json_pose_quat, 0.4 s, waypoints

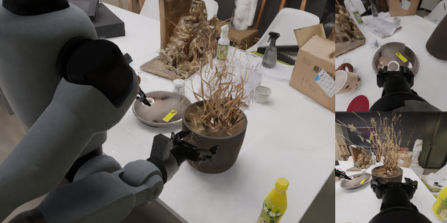R 311 -222 212, 96 14 -22, 15 -99 0, 102. L 443 215 72, 55 -26 -80, -42 -91 0, 56. Camera -234 -636 806, 55 59 -59, 73 -68 0
{"right": {"position": [0.311, -0.222, 0.212], "rotation": [0.044, -0.780, -0.059, -0.622], "gripper": 0.102}, "left": {"position": [0.443, 0.215, 0.072], "rotation": [0.070, 0.926, -0.204, 0.311], "gripper": 0.056}}

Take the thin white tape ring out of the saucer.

{"left": {"position": [0.437, 0.218, 0.081], "rotation": [0.070, 0.926, -0.205, 0.309], "gripper": 0.045}}
